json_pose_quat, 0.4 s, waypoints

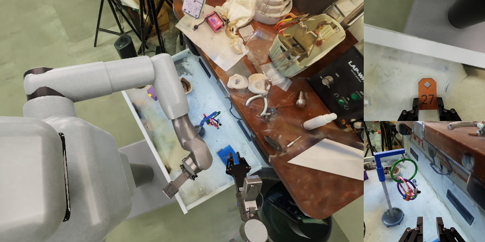R 453 -78 187, 24 91 -34, 97 -26 0, 20. L 259 -80 14, -19 -9 -98, -41 91 -1, 27. Camera 244 -56 924, 8 23 -97, 94 -34 0
{"right": {"position": [0.453, -0.078, 0.187], "rotation": [0.351, -0.649, -0.498, -0.457], "gripper": 0.020}, "left": {"position": [0.259, -0.080, 0.014], "rotation": [0.103, 0.209, -0.972, 0.025], "gripper": 0.027}}

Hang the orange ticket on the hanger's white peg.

{"left": {"position": [0.260, -0.077, 0.045], "rotation": [0.105, 0.214, -0.971, 0.030], "gripper": 0.000}}
